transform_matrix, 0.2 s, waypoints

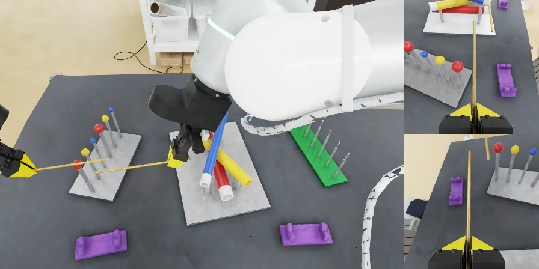R 502 72 152, -25 44 -86, 97 15 -20, 3. L 488 349 151, 2 -47 -88, -99 -16 6, 4. Camera 183 23 592, 66 -1 -75, -2 -100 -1
right matrix: -0.046 0.968 -0.248 0.502 0.885 0.155 0.440 0.072 0.464 -0.200 -0.863 0.152; gripper: 0.003
left matrix: 0.165 -0.986 0.023 0.488 -0.868 -0.156 -0.472 0.349 0.469 0.058 -0.881 0.151; gripper: 0.004

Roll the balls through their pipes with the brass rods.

right matrix: -0.068 0.968 -0.240 0.509 0.886 0.169 0.432 0.110 0.459 -0.184 -0.869 0.151; gripper: 0.000
left matrix: 0.172 -0.984 0.046 0.500 -0.868 -0.174 -0.465 0.357 0.466 0.040 -0.884 0.151; gripper: 0.000
